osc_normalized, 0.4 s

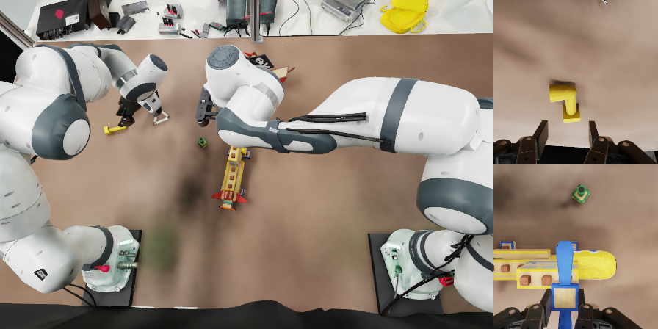R 370 72 204, 0 0 -100, 99 -16 0, 31. L 498 571 74, -23 70 -67, -95 -31 0, 50. Camera 10 0 946, 31 4 -95, 1 -100 -4

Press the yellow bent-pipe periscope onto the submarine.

[-0.001, -0.001, -0.078, 0.000, 0.000, 0.000, 1.00, 0.000, 0.000, 0.000, 0.000, 0.000, 0.000, -0.14]
